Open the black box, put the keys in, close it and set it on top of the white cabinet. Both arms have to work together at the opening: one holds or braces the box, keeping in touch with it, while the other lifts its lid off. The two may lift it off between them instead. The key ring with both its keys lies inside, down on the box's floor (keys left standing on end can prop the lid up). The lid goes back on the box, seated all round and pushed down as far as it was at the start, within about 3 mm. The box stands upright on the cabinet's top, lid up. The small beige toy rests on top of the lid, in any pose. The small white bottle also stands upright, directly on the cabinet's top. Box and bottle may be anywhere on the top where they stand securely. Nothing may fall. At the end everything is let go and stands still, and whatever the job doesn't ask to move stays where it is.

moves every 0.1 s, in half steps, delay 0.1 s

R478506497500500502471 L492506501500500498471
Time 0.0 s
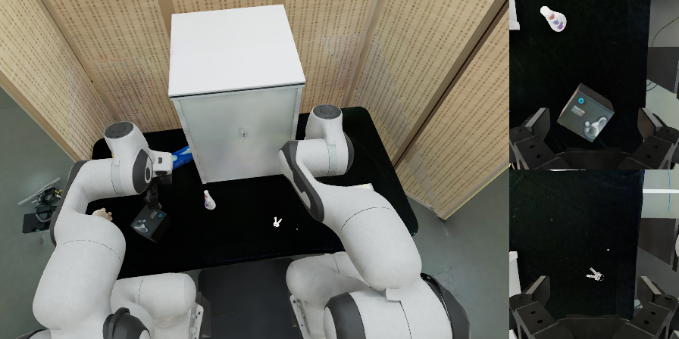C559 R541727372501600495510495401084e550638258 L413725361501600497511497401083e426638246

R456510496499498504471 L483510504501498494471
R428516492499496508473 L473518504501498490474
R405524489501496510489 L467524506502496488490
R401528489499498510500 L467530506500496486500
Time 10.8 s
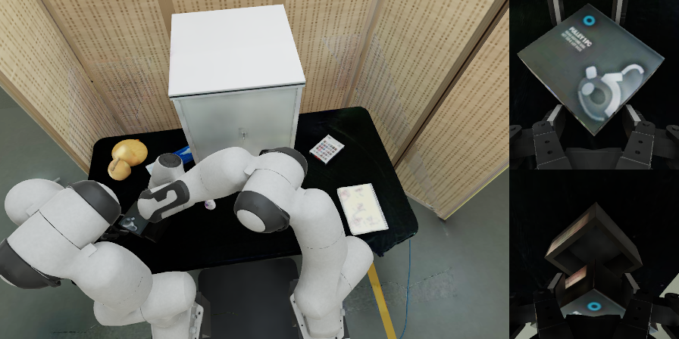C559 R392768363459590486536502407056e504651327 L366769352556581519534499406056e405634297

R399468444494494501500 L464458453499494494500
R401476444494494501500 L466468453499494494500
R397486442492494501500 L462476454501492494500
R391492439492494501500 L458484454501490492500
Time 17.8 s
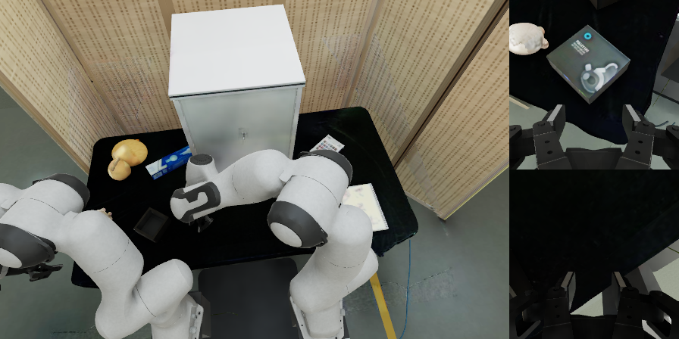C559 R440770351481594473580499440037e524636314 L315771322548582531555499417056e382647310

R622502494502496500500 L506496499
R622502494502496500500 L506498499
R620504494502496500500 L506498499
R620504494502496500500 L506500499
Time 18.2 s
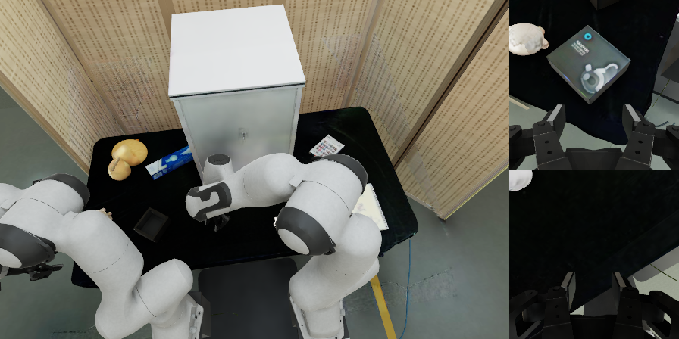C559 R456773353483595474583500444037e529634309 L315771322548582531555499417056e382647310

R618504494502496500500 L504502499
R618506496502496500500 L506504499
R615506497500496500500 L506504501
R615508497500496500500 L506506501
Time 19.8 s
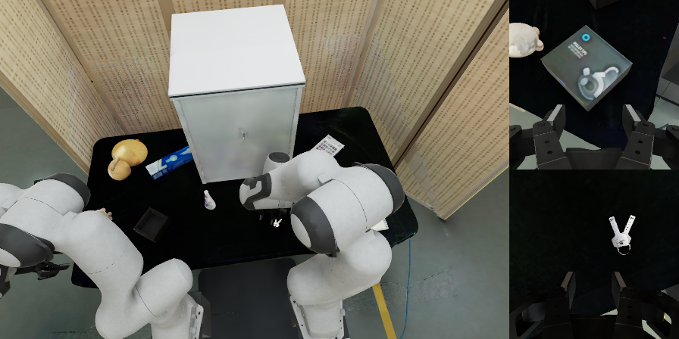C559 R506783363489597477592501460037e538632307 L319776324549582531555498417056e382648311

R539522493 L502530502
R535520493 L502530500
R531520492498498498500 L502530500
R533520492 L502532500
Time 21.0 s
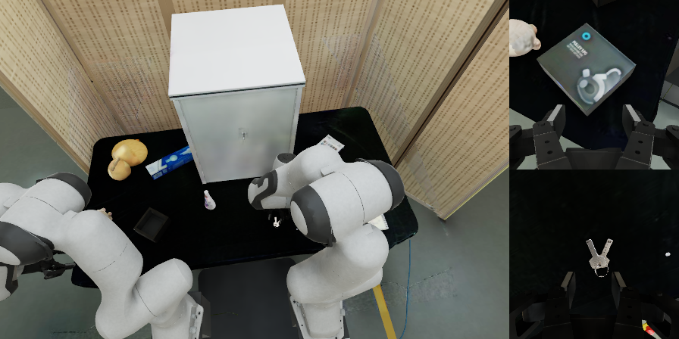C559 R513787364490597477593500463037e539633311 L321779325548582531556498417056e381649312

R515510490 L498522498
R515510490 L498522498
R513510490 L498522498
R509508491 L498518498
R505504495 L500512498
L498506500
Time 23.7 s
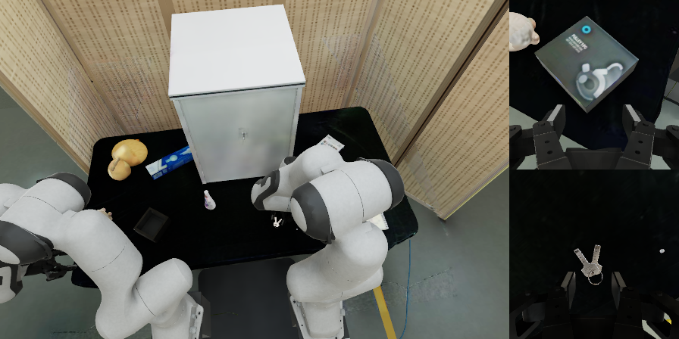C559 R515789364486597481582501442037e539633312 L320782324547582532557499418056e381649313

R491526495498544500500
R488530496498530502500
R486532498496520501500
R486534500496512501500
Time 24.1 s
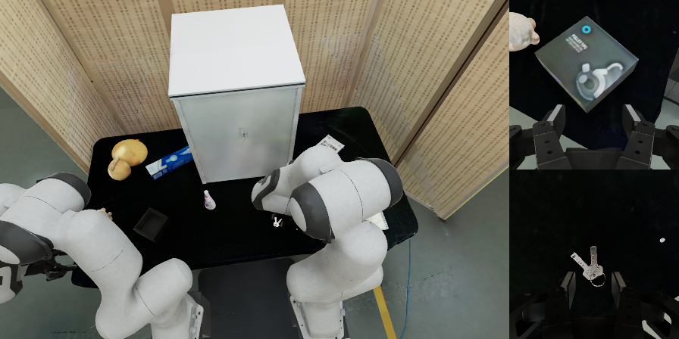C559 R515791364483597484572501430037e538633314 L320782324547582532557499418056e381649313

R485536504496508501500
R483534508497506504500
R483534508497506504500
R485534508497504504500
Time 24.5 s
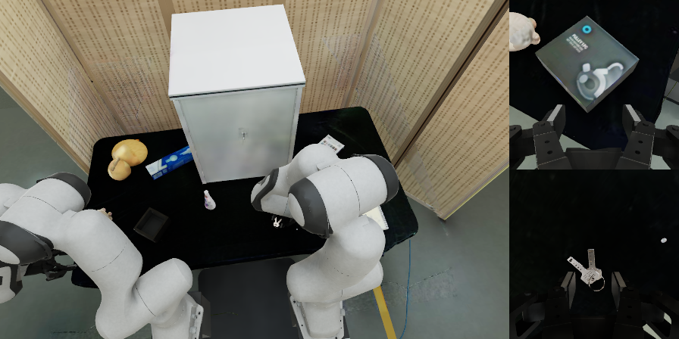C559 R515793364483597485571501429037e538634316 L320782324547582532557499418056e381649313

R487534508497504504500
R489532509497504504500
R489532509497504504500
R489532509497502504500
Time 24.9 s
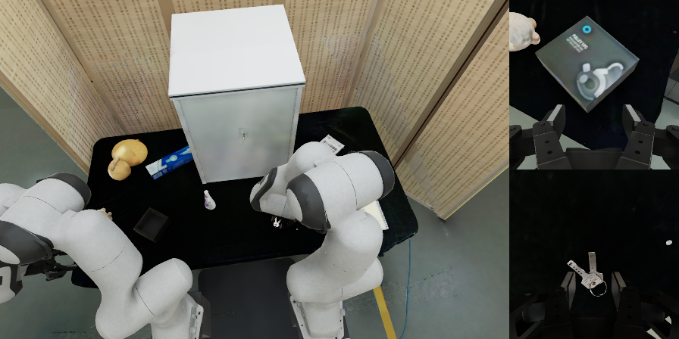C559 R515795364483597485570501429037e537635320 L320782324547582532557499418056e381649313

R487534508497502504500
R487534506497504504500
R489536507497504504500
R491538505496504503500
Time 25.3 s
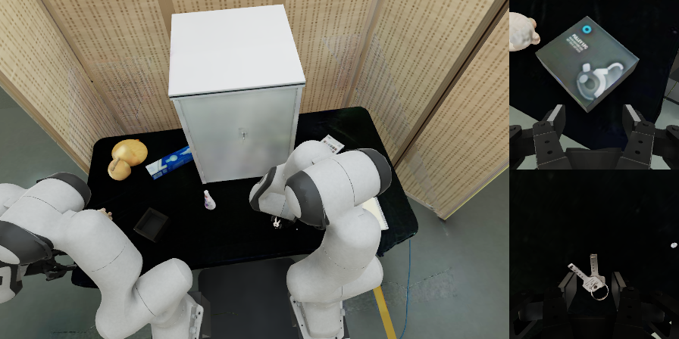C559 R515796364483597485570502429037e537636321 L320782324547582532557499418056e381649313

R500500500500500500500
hold
R500498500
hold
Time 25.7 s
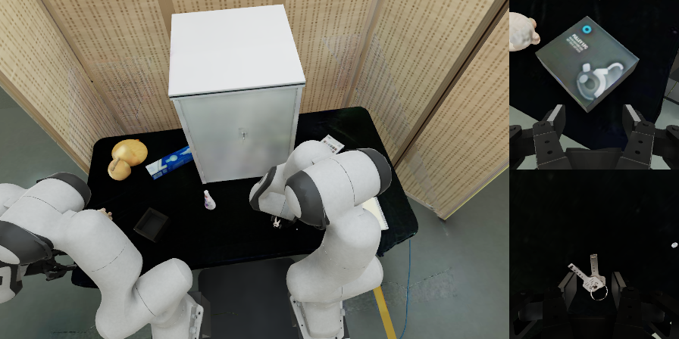C559 R515796364483597485570502428037e537636321 L320782325547582532557500418056e381649313

hold
hold
hold
R501502496
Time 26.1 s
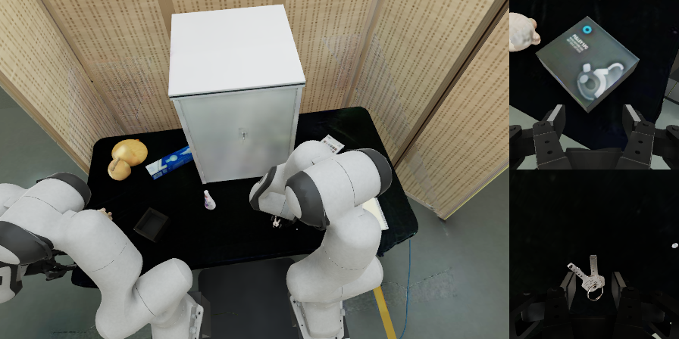C559 R515796365483597486570502429037e537636321 L320782325547582532557500418056e381649313

R501502496
R499502496
R499502496
R499502496
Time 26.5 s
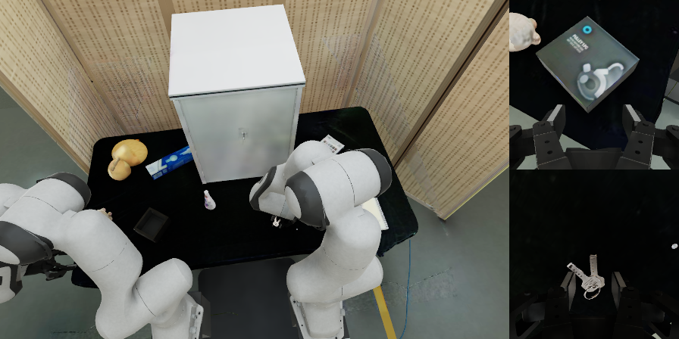C559 R515796365483597486570502429037e537636320 L320782325547582532557500418056e381649313

R499500496
R499496496
R499496496498500500463
R499496496498502500463
R499498494498502500465
R499500492498502500481
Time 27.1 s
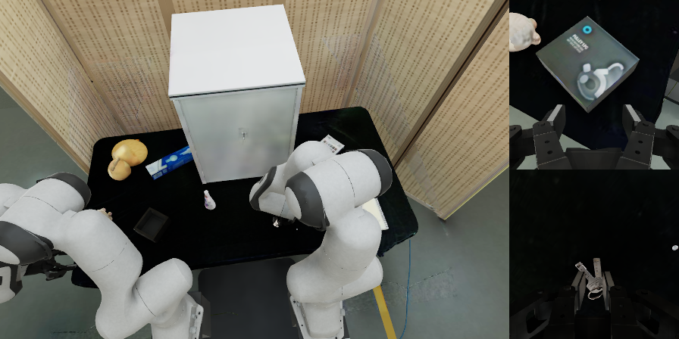C559 R515795365483598487570503429003e537636320 L320782325547582532557500418056e381649313

R499502490
R497502490
R497502492
R497502492
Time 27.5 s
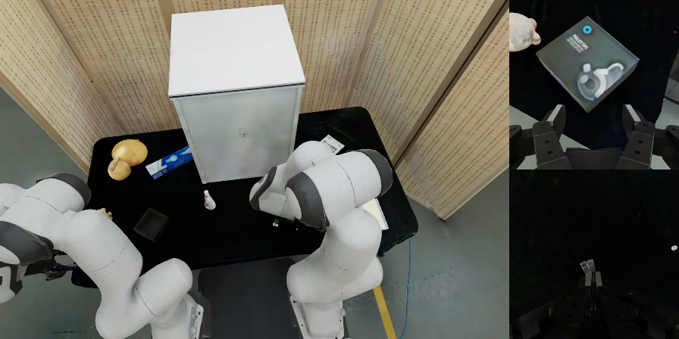C559 R515795365483598486570502429001e537636320 L320782325547582532557500418056e381649313

R497502492
R497502492
R497502492
R497502492
R499502492
R499502492
R499500492
R499500494
R499500494
R499500494
R499500494
R499500494
R499500494
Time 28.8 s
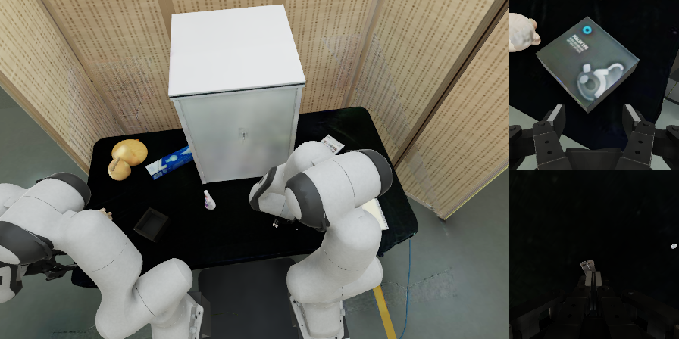C559 R515795365483598486570502429001e537636320 L320782325547582532557500418056e381649313

R499500494
R501500496
R501500496
hold
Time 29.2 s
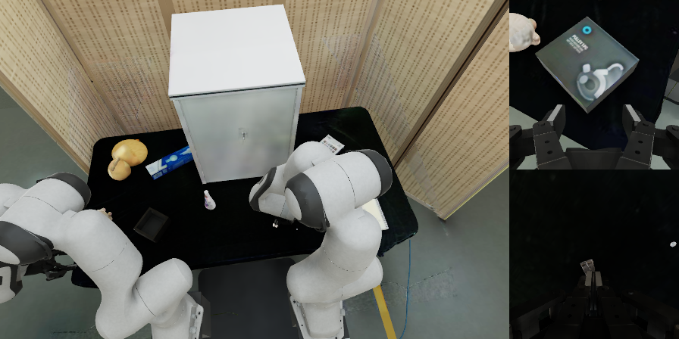C559 R515795364483598486570502429001e537635319 L320782325547582532557500418056e381649313

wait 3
R500484498498500502536
R498466498498500502536
R495452495496500501535
R492442499498500500522
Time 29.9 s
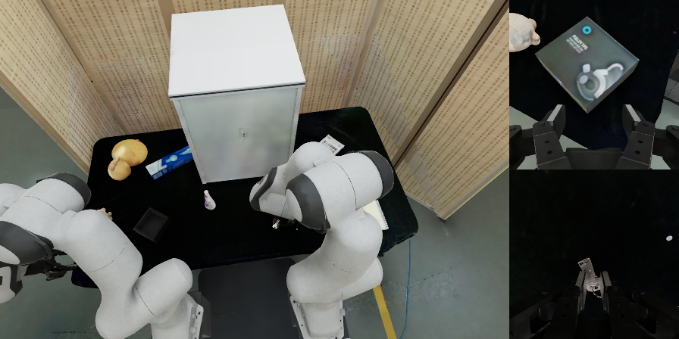C559 R514794362482597482570500428028e537635317 L320782325547582532557500418056e381649313

R493450505500500500509
R499464508
R503478510
R504488513
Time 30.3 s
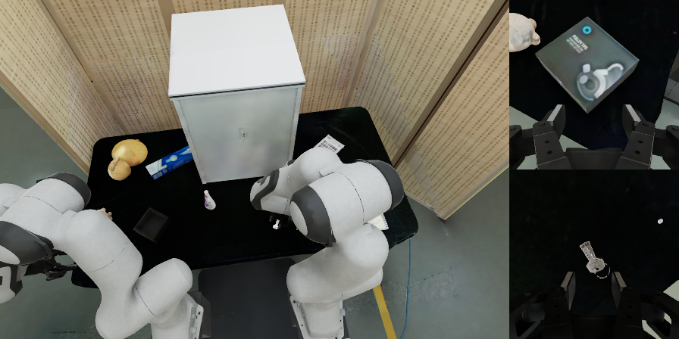C559 R513788361482596481569499428037e539633311 L320782325547582532557500418056e381649313

R504492513
R502492514
R502492516
R500492516
R500492516
R500492516
R500492516
R500492516
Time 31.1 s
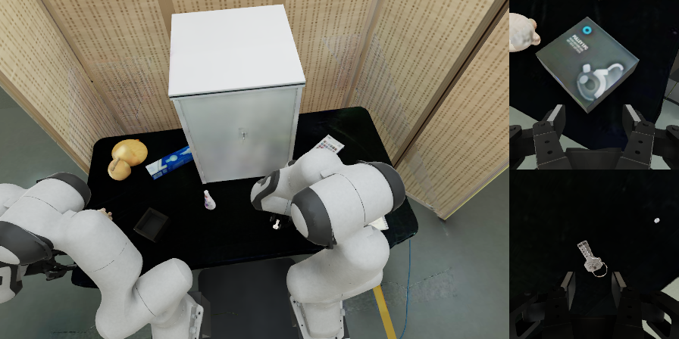C559 R514788361482596481570498428037e539632310 L320782325547582532557500418056e381649312

R500492516
R500492516
R498494514
R499498510
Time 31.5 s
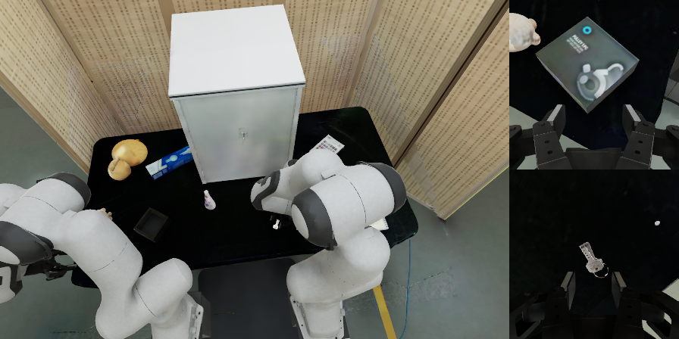C559 R514787362483597482570499428037e539632309 L320782325547582532557500418056e381649312

R499500506
R499502504
R499502504
R499502504
R499502504
R499502504
R499502504
R499502504
R499502504
R499502504
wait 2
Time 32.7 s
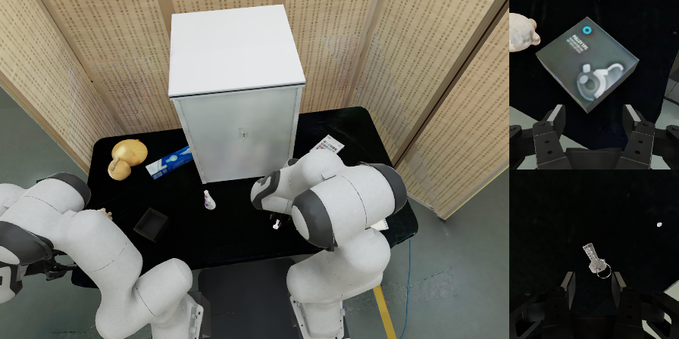C559 R514787363482597483570500428037e539632309 L320782325547582532557500418056e381649312

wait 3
R502510502500496500500
R501514504500490500500
R501520506498484500500
R501520508500484502500
R501524504498472502500
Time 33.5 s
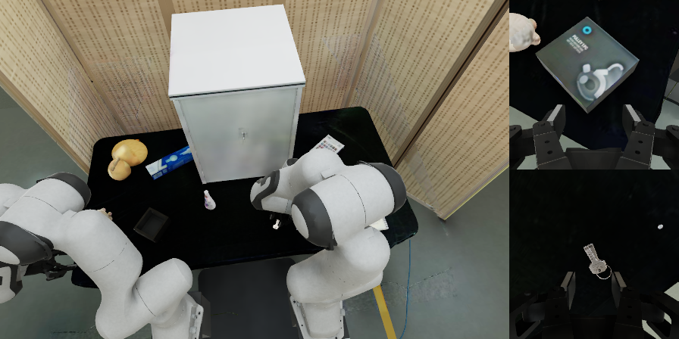C559 R513788363484597481573499432037e539633311 L320782325547582532557500418056e381649312

R502526500498462502500
R503526496500452502500
R499528494499448504500
R499522496499460504500
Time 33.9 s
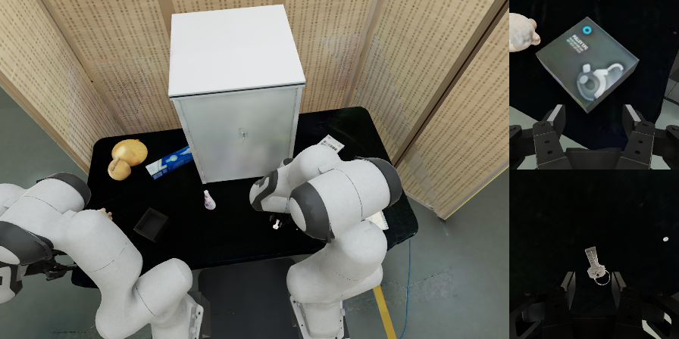C559 R514790362488597479584499446037e538633314 L320782325547582532557500418056e381649312

R496520497500466502500
R496520499500466502500
R494522501502474502500
R492526501501482504500
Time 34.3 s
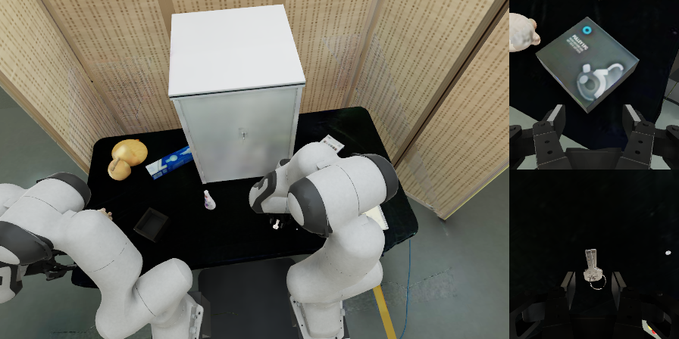C559 R514792362491597477591499459037e538634317 L320782325547582532557500418056e381649312

R492528503501490504500
R490530503504492503500
R490528503504494503500
R488526502501494504500
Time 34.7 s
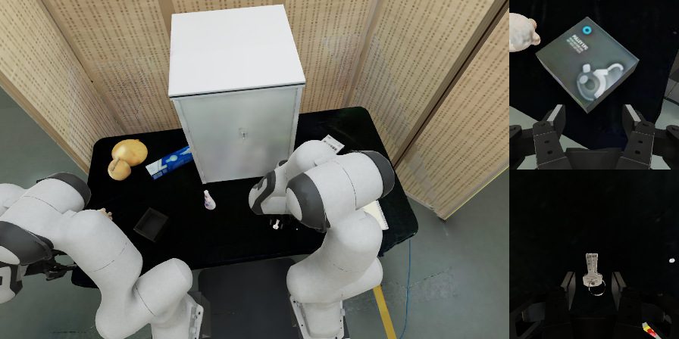C559 R514795362491597477592499461037e537636320 L320782325547582532557500418056e381649312

R488524500501496504500
R490524503501496504500
R490524503
R500500500500500500500
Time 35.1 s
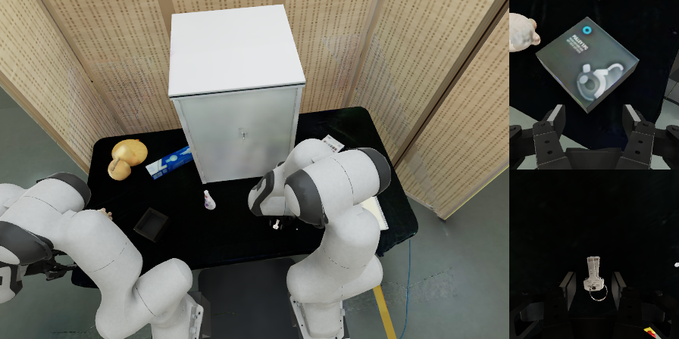C559 R514796362491597477592499462037e537636322 L320782325547582532557500418056e381649312

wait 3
R500496500
R500494500
R500494500500500500463
R500494500500500500463
R500494498500500500465
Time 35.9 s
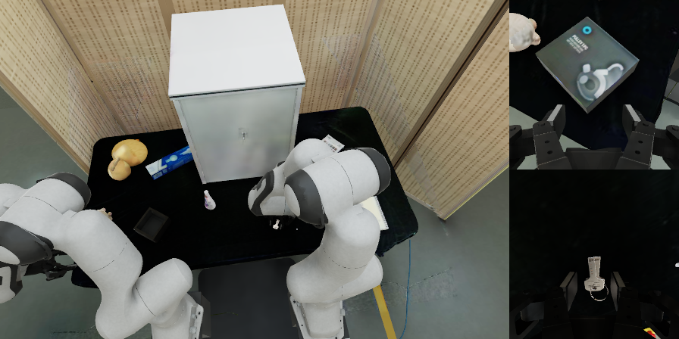C559 R513796363491597477593499462020e537636322 L320782325547582532557500418056e381649312

R505498495500500500480
R506498489498500500494
R506498489498500500494
R506498489498500500494
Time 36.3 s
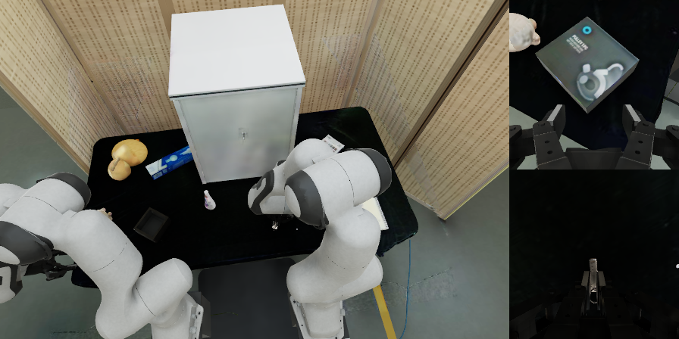C559 R513795363491597477592500462006e537636321 L320782325547582532557500418056e381649312

R505498491
R503498490
R503498490
R503498490
R503498492
R503498492
R503498492
R503498492
R503498492
R503498492
R503498492
R503498492
R503498492
R503498492
R503498494
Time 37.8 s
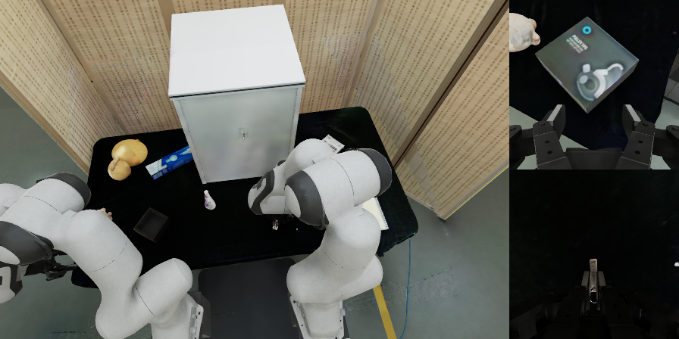C559 R514795362491597476592499462006e537636321 L320782325547582532557499418056e381649312

R503498496
hold
hold
R497498504
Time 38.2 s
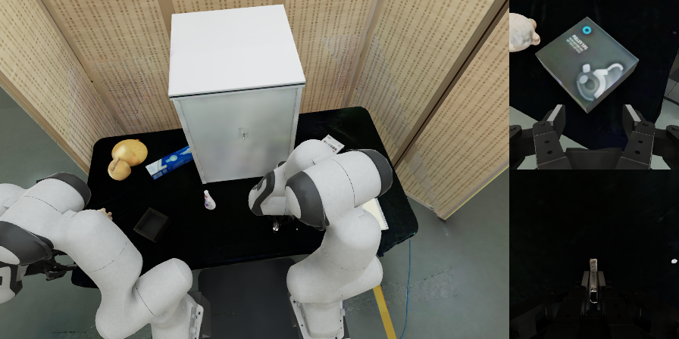C559 R514795361491597476592499462006e537636320 L320782325547582532557500418056e381649312

R497498504
R497498504
R497480504502500500531
R498462502502498500531
R497448496502498500531
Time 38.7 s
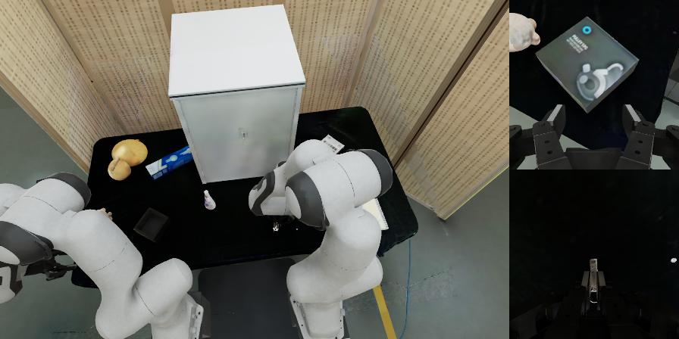C559 R514795361491596475592499462019e537635318 L320782325547582532557500418056e381649312

R497438494504498501518
R497450496506498501506
R498466500
R498482502
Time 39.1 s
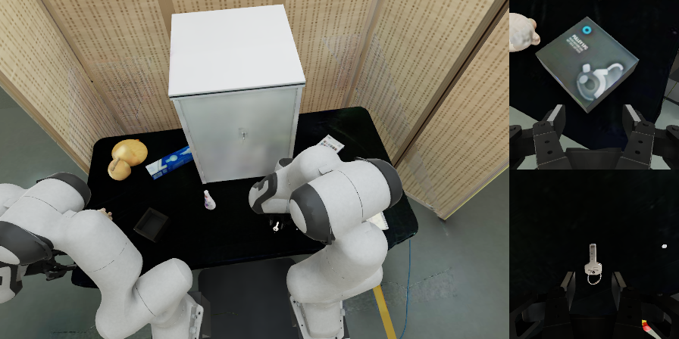C559 R514788359491597476593500463037e539633311 L320782325547582532557500418056e381649312

R496492501
R494496503
R491496507
R491496507
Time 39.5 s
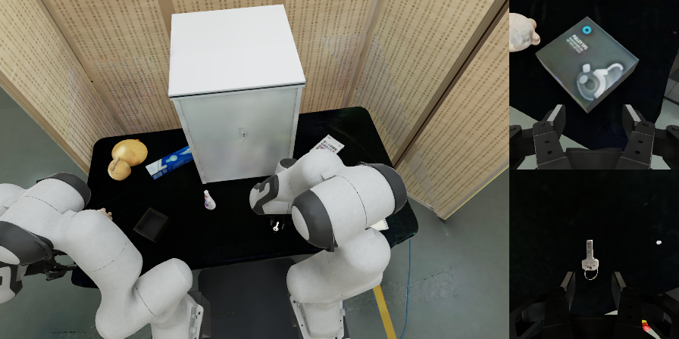C559 R515787359491597476593500463037e539632309 L320782325547582532557500418056e381649312

R491496509
R491496509
R491496509
R491496509
R491496509
R491496509
R493496509
R493496509
R495498507
